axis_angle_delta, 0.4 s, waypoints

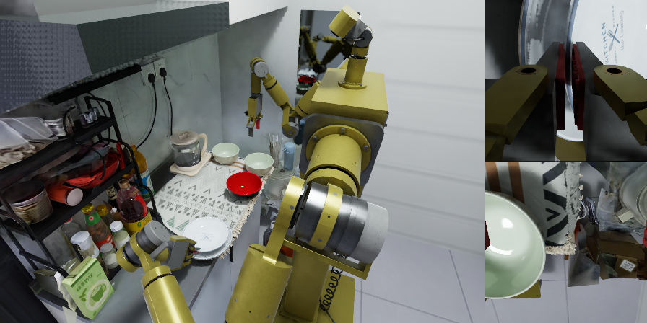R 416 -425 171, 0 1 -100, -2 -100 -1, 83. L 379 265 60, -1 -67 -74, 0 -74 67, 4. Camera 9 740 830, 31 -76 -56, -93 -38 0

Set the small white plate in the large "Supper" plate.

right position: 0.0 0.0 0.0; rotation: -0.10 -0.73 -0.68 0.1
left position: 0.0 0.1 -0.7; rotation: 0.35 0.89 0.30 0.4; gripper: 1.9
